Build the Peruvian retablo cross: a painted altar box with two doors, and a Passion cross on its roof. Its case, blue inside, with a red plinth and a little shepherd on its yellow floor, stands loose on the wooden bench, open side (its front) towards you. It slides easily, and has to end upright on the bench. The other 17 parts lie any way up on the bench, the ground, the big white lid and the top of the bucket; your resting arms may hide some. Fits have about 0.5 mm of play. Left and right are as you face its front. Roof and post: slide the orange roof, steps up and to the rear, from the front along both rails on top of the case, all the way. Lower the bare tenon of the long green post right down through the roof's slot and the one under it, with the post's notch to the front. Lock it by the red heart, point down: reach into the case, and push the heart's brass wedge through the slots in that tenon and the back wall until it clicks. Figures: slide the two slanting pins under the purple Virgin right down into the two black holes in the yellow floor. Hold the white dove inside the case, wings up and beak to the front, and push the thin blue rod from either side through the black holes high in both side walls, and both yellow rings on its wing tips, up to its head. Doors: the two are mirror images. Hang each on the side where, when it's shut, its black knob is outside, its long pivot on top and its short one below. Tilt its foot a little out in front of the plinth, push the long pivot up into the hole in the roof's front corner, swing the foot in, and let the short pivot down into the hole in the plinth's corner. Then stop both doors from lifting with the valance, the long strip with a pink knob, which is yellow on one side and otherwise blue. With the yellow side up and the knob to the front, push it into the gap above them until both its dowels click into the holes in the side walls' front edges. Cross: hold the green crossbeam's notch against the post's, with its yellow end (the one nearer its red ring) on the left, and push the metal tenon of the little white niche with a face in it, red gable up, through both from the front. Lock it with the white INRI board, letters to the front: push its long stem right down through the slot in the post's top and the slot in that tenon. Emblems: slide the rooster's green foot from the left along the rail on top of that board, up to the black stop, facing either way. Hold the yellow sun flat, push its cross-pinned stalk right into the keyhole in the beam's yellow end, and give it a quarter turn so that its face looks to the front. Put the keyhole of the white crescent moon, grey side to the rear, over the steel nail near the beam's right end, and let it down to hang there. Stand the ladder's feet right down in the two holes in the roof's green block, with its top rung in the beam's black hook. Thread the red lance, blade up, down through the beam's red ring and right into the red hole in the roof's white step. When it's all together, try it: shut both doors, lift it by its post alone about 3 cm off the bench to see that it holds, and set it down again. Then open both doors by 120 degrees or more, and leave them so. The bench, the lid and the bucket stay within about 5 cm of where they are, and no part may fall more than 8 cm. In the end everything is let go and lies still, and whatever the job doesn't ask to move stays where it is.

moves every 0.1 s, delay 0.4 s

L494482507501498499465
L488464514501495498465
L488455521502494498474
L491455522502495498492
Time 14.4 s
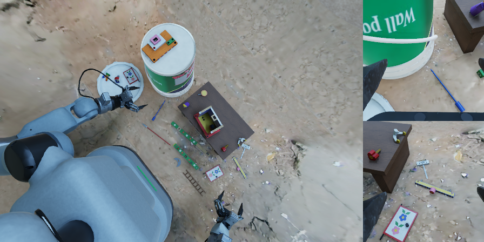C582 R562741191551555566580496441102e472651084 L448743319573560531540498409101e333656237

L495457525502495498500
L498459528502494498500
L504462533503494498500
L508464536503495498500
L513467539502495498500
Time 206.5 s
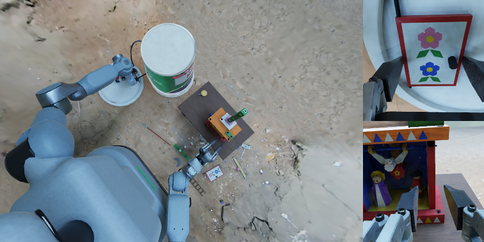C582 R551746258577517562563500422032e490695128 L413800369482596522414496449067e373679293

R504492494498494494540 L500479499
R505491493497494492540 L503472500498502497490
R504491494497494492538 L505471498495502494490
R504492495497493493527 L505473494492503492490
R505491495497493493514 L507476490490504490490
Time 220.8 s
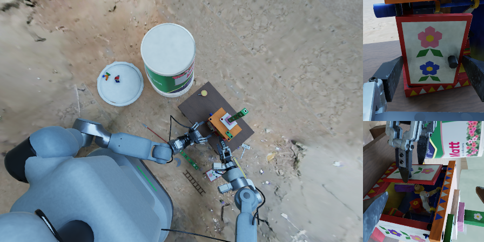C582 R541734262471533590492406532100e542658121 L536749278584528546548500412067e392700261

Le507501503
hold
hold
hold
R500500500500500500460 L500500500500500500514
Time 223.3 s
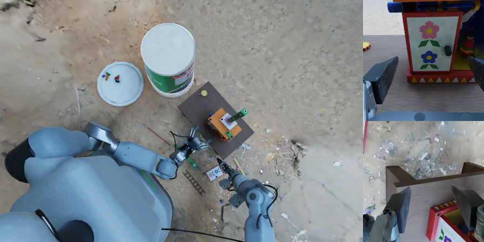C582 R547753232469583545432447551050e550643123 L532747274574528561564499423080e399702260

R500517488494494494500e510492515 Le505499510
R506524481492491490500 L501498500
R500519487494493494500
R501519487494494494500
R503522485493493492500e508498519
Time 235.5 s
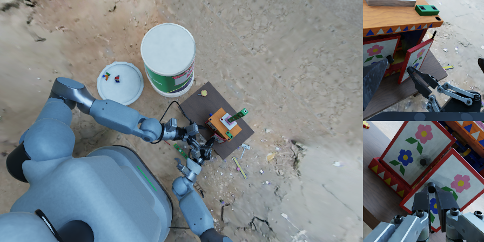C582 R542750264561509579561432460009e533682146 L532731261590542485505458409101e382678300

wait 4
R503499502500501499491
R505498504
R504498503
R503499501
hold
hold
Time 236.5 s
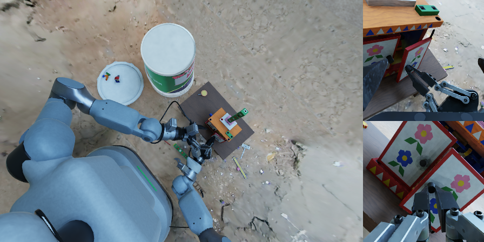C582 R543750264561509578561431460009e532683146 L532731261590542485505458409101e382678300

R501499500
R501498500
R501497500
R501497500
R501497500
R501496500e496502493
R501496500e495502491
R500497499
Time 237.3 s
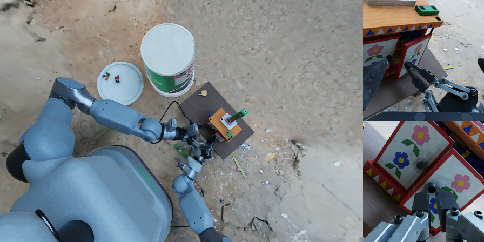C582 R544749265562508578560431460009e532683146 L532731261590542485505458409101e382678300

R499498499
R499498499
hold
hold
hold
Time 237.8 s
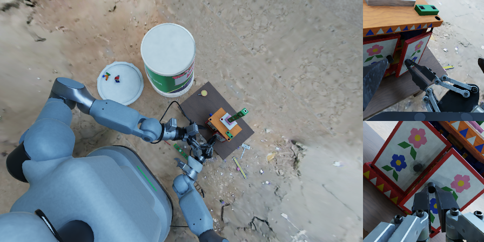C582 R544748265562508578560431460009e531683144 L532731261590542485505458409101e382678300

R499497500
R500495500
R500494501502500499491
R501493501502500498491
R502497502503500497491
R502499502504500496491
R502502502503500496491e489509501
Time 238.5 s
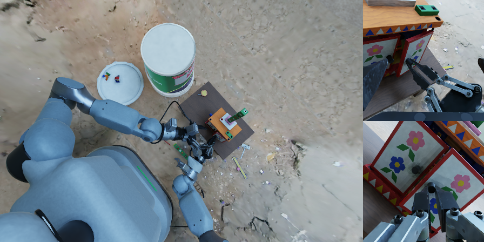C582 R544746265562507578560431459009e531683144 L532731261590542485505458409101e382678300

R502503501503500496491e487510499
R501503500502500498491
R500503500
hold
hold
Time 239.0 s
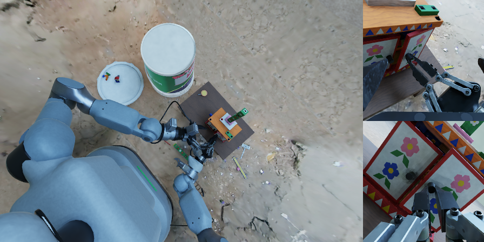C582 R545745266562499578555430456009e529685145 L532731261590542485505458409101e382678300

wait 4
R500501500
R500502500
R500503500e493504496
R500503500e492504495
R500504500
R500503500
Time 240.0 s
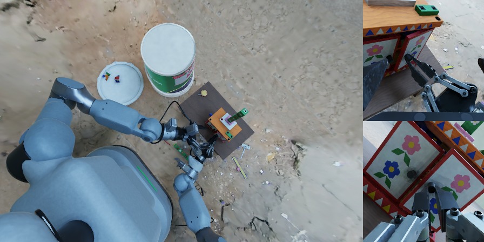C582 R545746266562498578555430455009e527686145 L532731261590542485505458409101e382678300

R500503500
R500503500
R500503500
hold
hold
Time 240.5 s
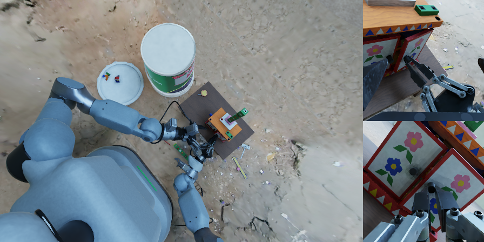C582 R545747266562498578555430455009e525687144 L532731261590542485505458409101e382678300

hold
R501500502500506500491
R503500504500513500491
R503500505500516500491
R504500505500515500491e467520514
R502500503500509500491e477512505
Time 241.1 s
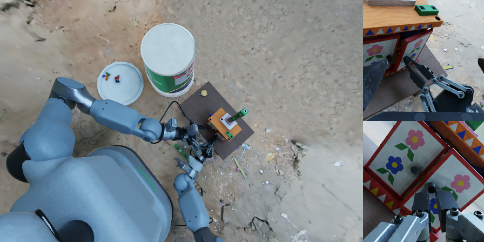C582 R546748266564498577553429453009e522689146 L532731261590542485505458409101e382678300

R501501500500503500491
hold
hold
hold
hold
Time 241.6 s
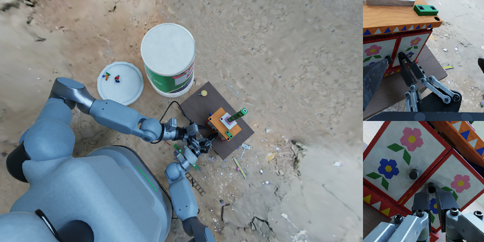C582 R547748268578498563543430444009e513695151 L532731261590542485505458409101e382678300

R501500499500500500514
R500500500500500500514
R495500494500500500512
R490500488e487503485
R494502481500501502500e486501477
R503505475500502504500
R515503474500502504500
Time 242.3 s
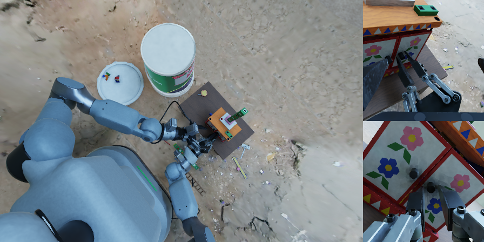C582 R547747268578497563543430443021e512695149 L532731261590542485505458409101e382678300

R521504474500502505500
R519502479500502504500e497494478
R519502480500502505500e495495478
R523504477501503506500
R528503476501503505500
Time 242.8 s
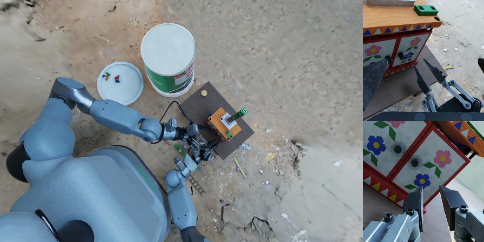C582 R550750256579502561545432443022e511694140 L532731261590542485505458409101e382678300

R526504478500503506500
R526504477500503506500
R525503478501503506500
R526505478501503507500e502490484
R526506478501503507500e501490484
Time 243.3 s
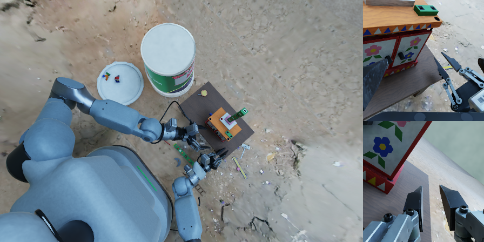C582 R562753244582510557549437440022e512689130 L532731261590542485505458409101e382678300

R526506477500504507500
R525508478500505508500
R525508480501505510500
R522507482501504509500
R522508482501505510500
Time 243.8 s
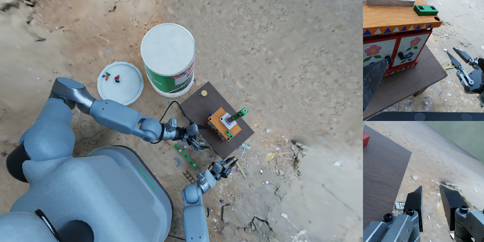C582 R574756233583519553553443437022e515684123 L532731261590542485505458409101e382678300

R521514481501506513500
R515507488500504508500
R511507490500504509500
R510514489501506514500
R510514488501508515500e498497495
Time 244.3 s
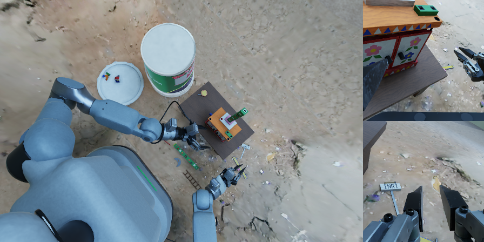C582 R586764221582537544557456431022e518678117 L532731261590542485505458409101e382678300

R505514491501508515500e497500497
R497515494501507516500
R494515495501507516500
R492514497501507515500
R490514498501507515500
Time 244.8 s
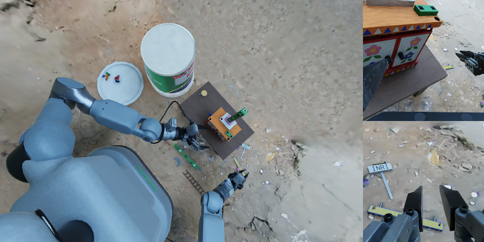C582 R591772214576556535557470423022e519676115 L532731261590542485505458409101e382678300

R488513501501507514500
R489510502501506512500
R491508502501504510500
R497503502500502505500
R497502502500502503500
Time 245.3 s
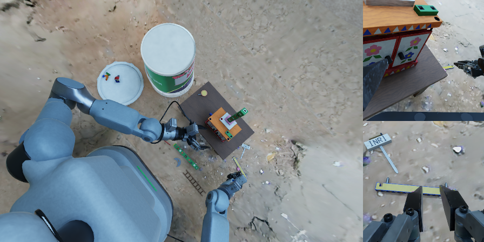C582 R585782211560575526552487416022e519677116 L532731261590542485505458409101e382678300

R494504501500503505500
R494505500500502505500
R497504500501502504500
R496504500501502505500
R495504500500502505500
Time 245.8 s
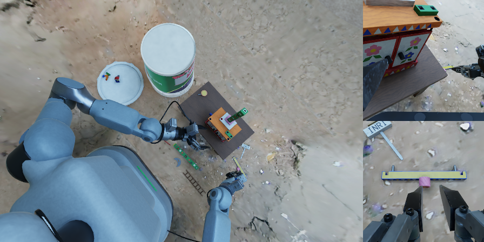C582 R581786211552582523548493413022e518678117 L532731261590542485505458409101e382678300

R496503501500502503500e496505503
R499501502e496504502
hold
hold
hold
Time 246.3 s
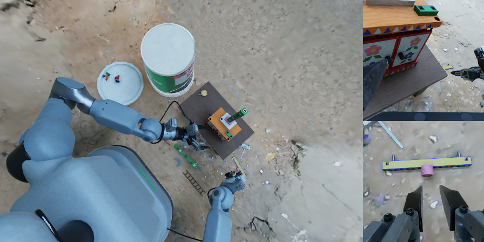C582 R579788211547586521545498411022e518679118 L532731261590542485505458409101e382678300

hold
R507509504500499500513
R512516507500499500513
R514516506500499500509
R508509503
R507508502
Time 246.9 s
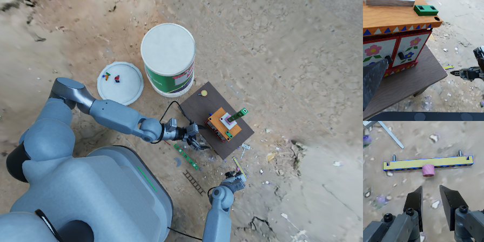C582 R579789211546586521545498411024e517680119 L532731261590542485505458409101e382678300

R506509505
R506508505
R506507503
R505505503
R504504503
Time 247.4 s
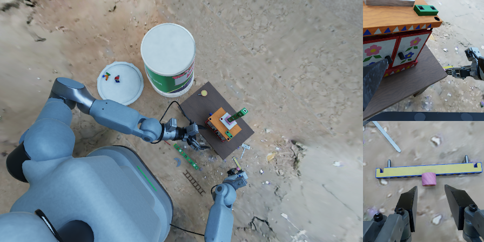C582 R583795213546586522546498411034e518683124 L532731261590542485505458409101e382678300

R504505504
R504506503
R504504502
R502501502
R501499503
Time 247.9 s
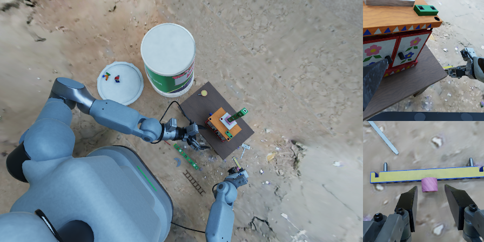C582 R585798215546586522546498411034e519684127 L532731261590542485505458409101e382678300

R501499503
R501499502
R501499502
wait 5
R500500500500500500466
R500500500500500501466
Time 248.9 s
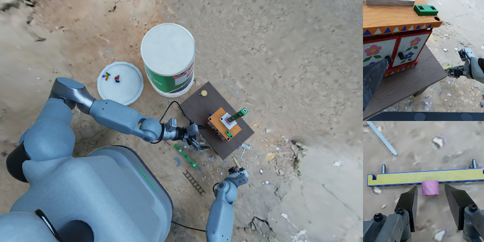C582 R586800215546586522546498411034e519685129 L532731261590542485505458409101e382678300

R500500500500500501477
R501500500500500500482
R501500499499500500482
R501500499499500500482
hold
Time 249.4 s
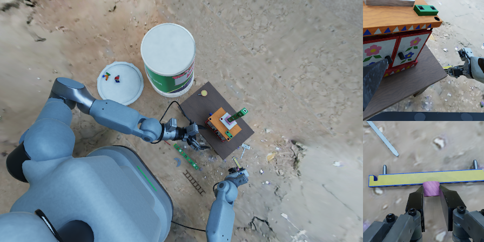C582 R586800216546586522547498412019e519685129 L532731261590542485505458409101e382678300

hold
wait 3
R499490500 L493502511501502501460
R499480500 L486505522502504502460
R498469503 L483505531504505503460
R496464505 L484502530504506503461
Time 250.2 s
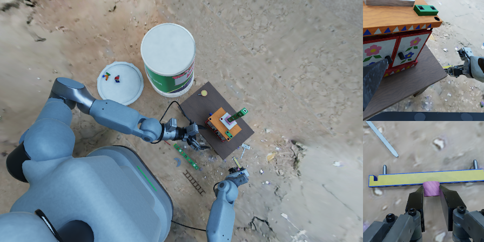C582 R587800215546586522547497412019e519684128 L532731261590542485505458409101e381676301

R496474506 L490500521503503502472
R494475507 L492499518503502501485
R491470506501499500490 L490498514502505502500
R492466509 L489498518503505502500
R491466509 L492494518504504501500e492487505
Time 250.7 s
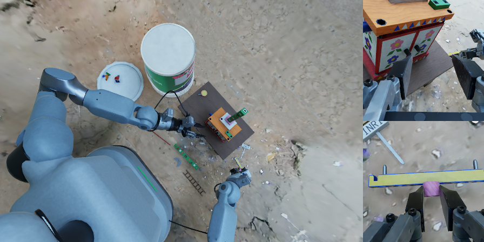C582 R586787216546586521546497412019e520681123 L525732272586546479498462408036e377668307

R490465509500498500490e510487492 L491493515503505502500e493487505
R490464510e513485493 L492491514503506502500
R491463511 L495489512504506501500
R488463512501498500490 L497487511504506501500
R489463512 L497487509503506501500
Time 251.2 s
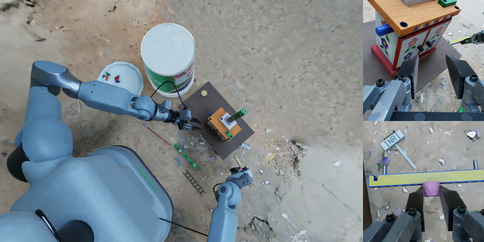C582 R581772219545587521547497412019e521678119 L520730277583549473491465407033e374661311

R491463511e513487497 L499486508504506500500
R490463512502498500490e516485498 L501486506504506501500
R491463512501497499490 L502485505503506501500
R489464511 L504485505504507500500
R488464512 L504487505504507500500
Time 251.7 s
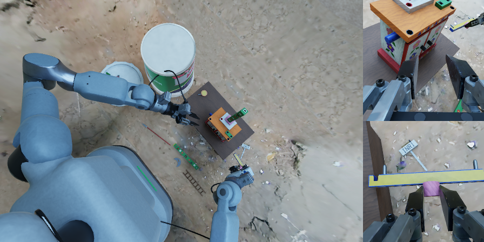C582 R576755223544587522548497413019e526673118 L518725281578553467480470407033e374655314

R488464513502498500490e516487504 L504487506503506500500
R486465515502498500490e519485506 L506489506504506501500
R488465513500498499490 L508490506504506501500
R485466514 L510489504503506500500
R484468516501497500490e515492513 L510491504503506500500
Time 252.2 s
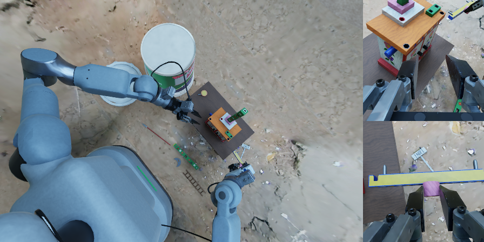C582 R570738228543587524551498414019e531669119 L520718281573556460469474409033e376653317

R482469518502497500490e518490515 L510492503504506500500
R483470516501498499490 L510493503504506501500
R478477519501497499490 L511493503503507501500
R474482523501496500490e522489526 L513493505503507500500
R475487520501497501490e532471526 L512495506503505500500
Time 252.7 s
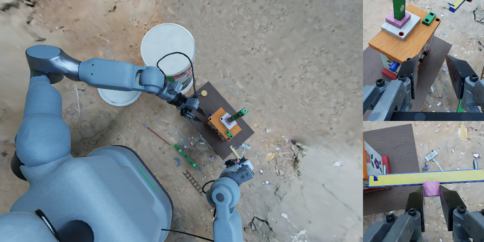C582 R564724233543587524553498415019e538666124 L524713282568559455459480411033e381653319

R480494519500497498490 L513496505503506501500e520494509
R476504521500497499490 L514497504504507501500e524492510
R475508519500497500490 L514497506504506500500
R480514516500497500490 L513498505503506501500
R480521516 L514498505503506501500
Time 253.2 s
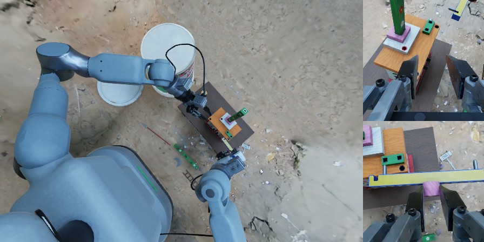C582 R552714244542586527557498418019e548661137 L530709282561562450447484417033e392653322

R478525515500498501490 L515497506503505500500
R479528514499498501490e501505522 L515499507504506500500
R483528513499498500490e502502522 L516500506504507501500e526490506
R488523512 L515499506503506501500e524489505
R492514506 L508500506502502500500
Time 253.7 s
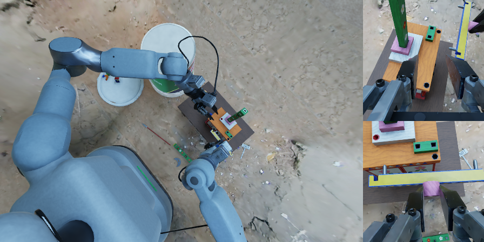C582 R540722254541586530561498421019e552661150 L537707284554565447438489423033e403651325

R495512506 L510501506502503500500
R497512509501499501490e504495510 L513501505503506501500
R496513509e505493511 L516499506503506500500
R501506504 L509500506502502500500
R502502503 L506502506502501501500
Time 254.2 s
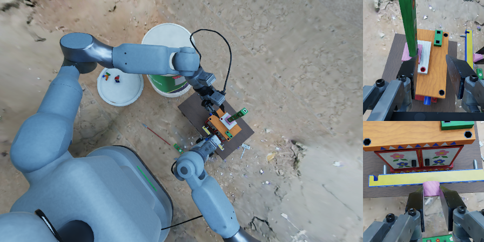C582 R535731259541586530562498422019e551663158 L543707285549568445430492429033e413648326

R503500504 L507502504502503501500
R503500504e506490508 L508500503501503500500
R503500504e507488509 L507501505501502500500
R505500504 L506501505502502500500e511492501
R503501504 L507500503502503500500e512492501
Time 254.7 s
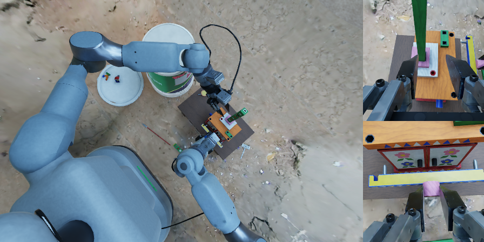C582 R534735261540586530563498422019e553662161 L549706286544570444425495434033e421646326

R502501503 L506501504
Re504493505 L503501503
Re504493505 L500501503
hold
L499501501
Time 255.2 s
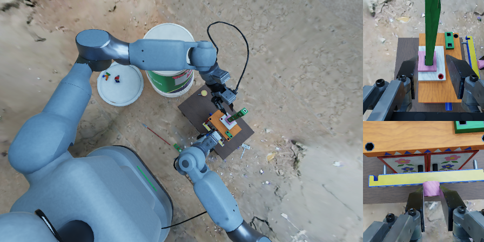C582 R536735263540586531563498422019e554659163 L552706287542571444422497437033e426644326

L499501501
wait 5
L503506497
L506510492501499500500
L507513489
L505511488
L505508491
